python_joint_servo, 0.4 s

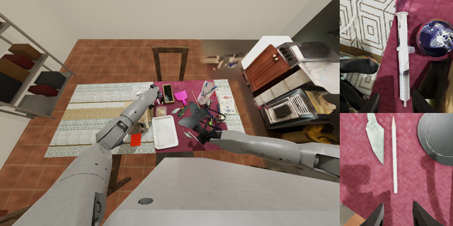R joints -30 -60 90 116 -72 -43 -33, 275 -178 102, 14 12 -98, 69 -72 1, 29. L joints 31 25 -49 -63 96 33 -55, 663 208 84, 29 10 -95, 34 -94 0, 33. Torso joints -127. Base. Head 0 68. Camera 163 62 904, 38 1 -93, 0 -100 0
right.servo_j([-0.524, -1.048, 1.563, 2.024, -1.265, -0.749, -0.582])
right.gripper.move(0.029)
left.servo_j([0.549, 0.440, -0.853, -1.103, 1.669, 0.581, -0.958])
left.gripper.move(0.033)
torso.move(-0.127)
base.move(0.000, 0.000, 0.000)
head.move(0.000, 1.183)

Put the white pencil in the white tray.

right.servo_j([-0.531, -1.037, 1.586, 2.001, -1.264, -0.738, -0.569])
right.gripper.move(0.030)
left.servo_j([0.564, 0.417, -0.853, -1.054, 1.669, 0.579, -0.941])
